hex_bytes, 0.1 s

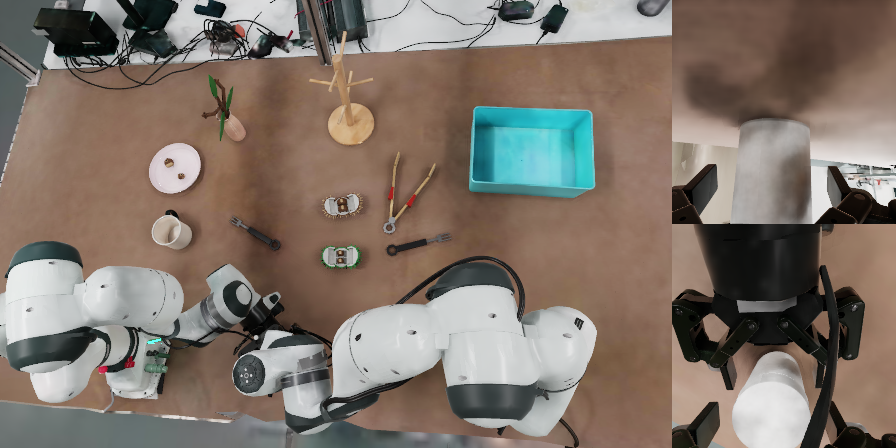R -272 1151 -60, 0 100 -1, 79 0 61, 87. L -273 1207 -57, 53 50 -68, 79 0 62, 89. Camera 1247, -13 95 28, 99 14 0

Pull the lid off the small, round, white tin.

8008008008008008001187F77FE7FB8007F27FD0BD
